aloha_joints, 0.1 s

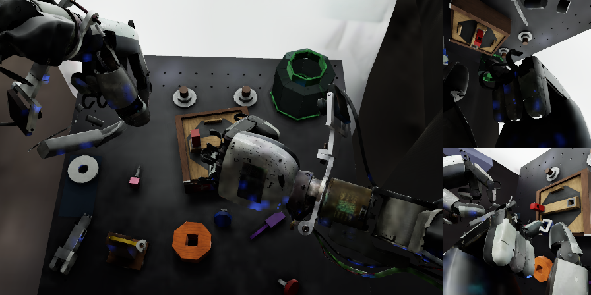R joints -33 -63 55 -36 32 -93, 460 -51 119, 30 27 -92, -12 -94 -32, 11, tips 41 88 64, 42 51 69, 23 74 2, 36 73 -13, 47 71 -29. L joints -4 -74 90 5 53 25, 500 87 173, -35 -71 -61, 84 6 -55, 23, tips 34 -96 76, 32 -45 78, 25 -73 17, 41 -70 5, 56 -67 -8. Camera 165 -14 701, 46 -1 -89, -2 -100 0
[-0.068, -1.292, 1.575, 0.087, 0.918, 0.442, 0.25, 0.034, -0.096, 0.076, 0.032, -0.045, 0.078, 0.025, -0.073, 0.017, 0.041, -0.070, 0.005, 0.056, -0.067, -0.008, -0.569, -1.096, 0.955, -0.623, 0.561, -1.629, 0.11, 0.041, 0.088, 0.064, 0.042, 0.051, 0.069, 0.023, 0.074, 0.002, 0.036, 0.073, -0.013, 0.047, 0.071, -0.029]

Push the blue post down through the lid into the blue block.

[-0.068, -1.292, 1.575, 0.087, 0.918, 0.442, 0.28, 0.034, -0.096, 0.076, 0.032, -0.045, 0.078, 0.025, -0.073, 0.017, 0.041, -0.070, 0.005, 0.056, -0.067, -0.008, -0.525, -1.124, 1.032, -0.845, 0.574, -1.558, 0.00, 0.041, 0.089, 0.064, 0.042, 0.051, 0.069, 0.023, 0.074, 0.002, 0.036, 0.073, -0.013, 0.047, 0.071, -0.029]
